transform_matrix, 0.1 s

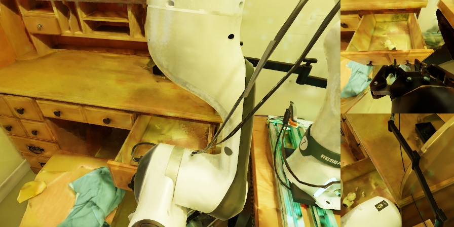R 352 72 -47, 4 -71 -70, -100 -4 -2, 63. Camera 282 418 509, 20 -77 -61, -97 -25 0
matrix: 0.008 -0.999 0.042 0.352 -0.698 -0.036 -0.715 0.072 0.716 -0.023 -0.698 -0.047; gripper: 0.063

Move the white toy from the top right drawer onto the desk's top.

matrix: 0.127 -0.987 0.094 0.366 -0.729 -0.157 -0.666 0.036 0.672 0.016 -0.740 0.003
